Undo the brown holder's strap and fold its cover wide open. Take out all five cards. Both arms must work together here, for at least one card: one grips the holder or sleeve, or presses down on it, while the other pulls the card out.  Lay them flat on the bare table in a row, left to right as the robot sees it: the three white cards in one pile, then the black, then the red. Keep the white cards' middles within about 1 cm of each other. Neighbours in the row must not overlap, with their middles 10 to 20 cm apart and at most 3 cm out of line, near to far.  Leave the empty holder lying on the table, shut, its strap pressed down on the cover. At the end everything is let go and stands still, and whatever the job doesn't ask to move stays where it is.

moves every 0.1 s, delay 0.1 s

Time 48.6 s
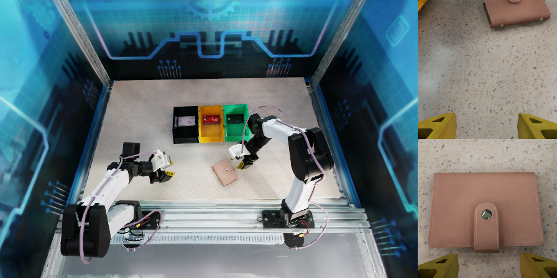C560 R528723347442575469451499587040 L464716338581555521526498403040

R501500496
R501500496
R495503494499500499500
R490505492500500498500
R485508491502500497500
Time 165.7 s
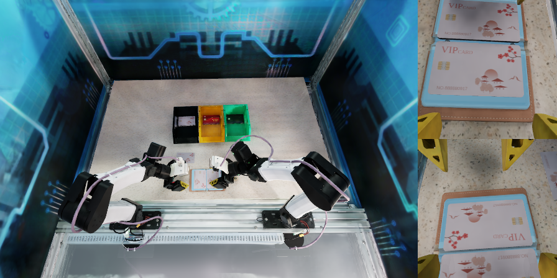C560 R504723334418557499502505600065 L480727330575566496501492400060

R525491500503496505500 L541483514507500501500
R517490501505496505500 L540483520507498500500
R511489501505495506500 L535484522507497499500
R508490502505496506500 L534485520507498499500
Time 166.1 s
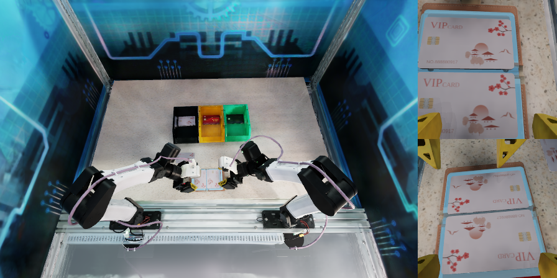C560 R511725333418557498502507600065 L489728330569573495501492400060

R506490503505497506500 L532484517507500498500
R504489503505497505500 L528483516507500496500
R503489504505497505500 L525484515506500495500
R503488505506498505500 L523486513506501494500
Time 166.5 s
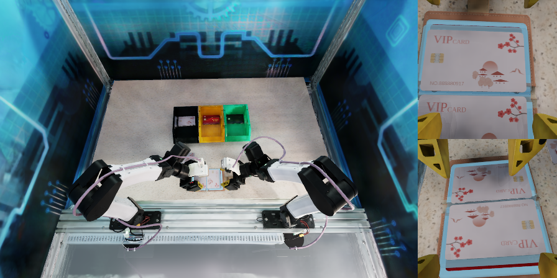C560 R513726333418557497500507600065 L493729331564577496503493400060

R503489505505498505500 L524486513506501494500
R503490504505498505500 L525485513506502494500
R502489505505498506500 L527484514506502493500
R502490504505498505500 L526483514506502492500
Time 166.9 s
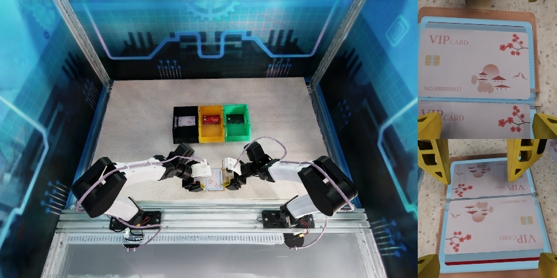C560 R514727333418556497500506600065 L495731331561579496503493400060

R501489505505498505500 L522483513506502492500
R500488506505498505500 L520482512506502491500
R499488506505498505500 L520480512506503491500
R499488506505498505500 L520480512506503490500
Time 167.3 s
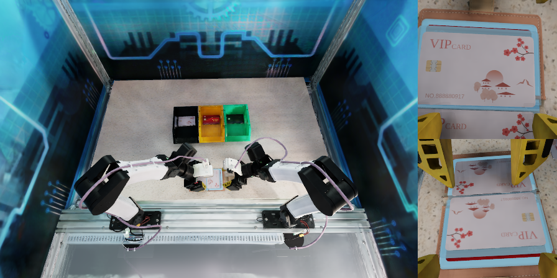C560 R515727333417556496500506600065 L496731331560580497504493400060

R499488505504499505500 L520480511506503490500
R499488506504499505500 L519481510505503491500
R499488506504499505500 L519481510505503491500
R499488506504499505500 L519481510505503491500
R499488506504499505500 L519481510505503491500
R499488506504499505500 L519481510505503491500
R499489505505499504500 L517484509505503491500
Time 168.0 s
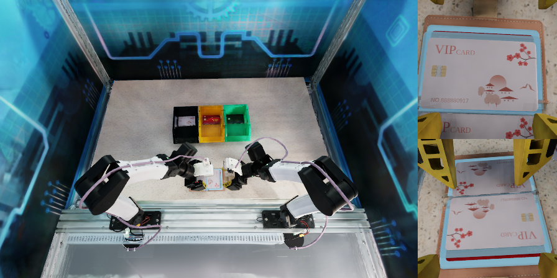C560 R515726333417555496500506600065 L498729333562579499504495400060

R498490504505499504500 L512489505503503493500
R498492503504499503500 L507494500501503495500
R498494503503499502500 L505496498500503497500
R499495503503499502500 L505496498500503497500
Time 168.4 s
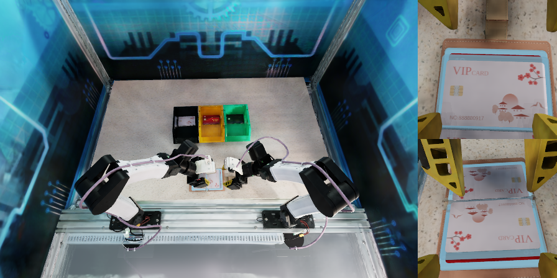C560 R515725333416554496499505600065 L500728335564576501504498400060

R499495504503500501500 L504496498500503497500
R499496504 L504496498500503497500
R498496504 L504496498500503497500
R499496504 L504496498500503497500
R499496504 L504496498500503497500
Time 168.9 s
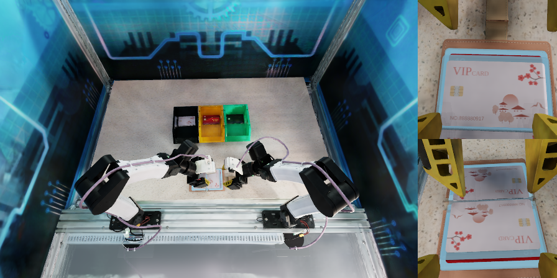C560 R515725333416554496498504600065 L500728335565576500503498400060

R498496503 L504496498500502497500
R498496503 L503497499
R499496504 L502498499
R499496504
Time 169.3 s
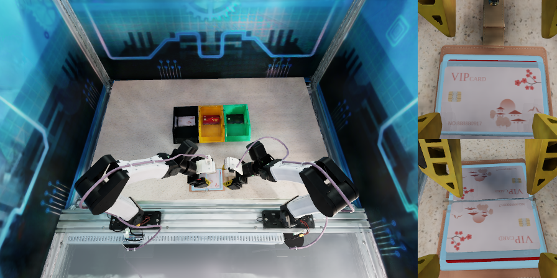C560 R515725333416554496498504600065 L501727334566575500502498400060

R498496504
R499496504
R493498504504500502515 L500503498501501499530
R488501504505500503515 L500506498502500498530
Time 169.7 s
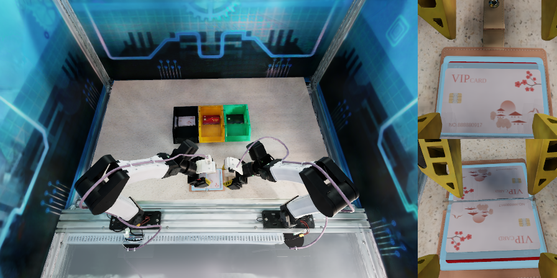C560 R515724334415553497498503600075 L501726335567574500502499400081

R484504505506500504508 L499509497502500498516
R482508504505500503500 L496513495
R488510504503502501500 L494515494
R493509506502503499500 L494514495
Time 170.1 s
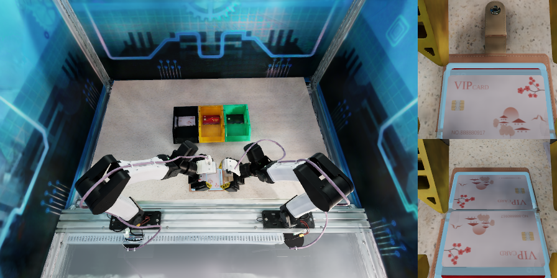C560 R511726333413550496495500600079 L502727335569572502501501400090

R498511506500504498500 L494513495498500502500
R499513504498504496500 L493513494498500503500
R500515503498503496500 L493512494497500503500
R501515502498503495500 L493511494498500503500
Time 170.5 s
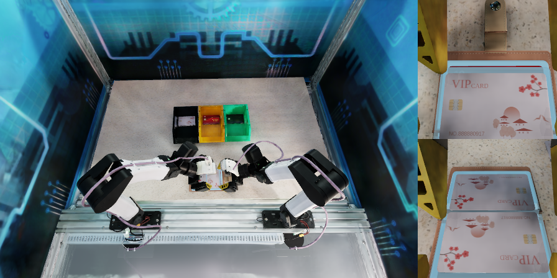C560 R511728333414550495496502600079 L502729335569572501501501400090

R501514502498503495500 L493510494498500503500
R501513502498503496500 L493509494498499503500
R502514501498503495500 L493509494498500502500
R503515501498504494500 L493509495498500502500
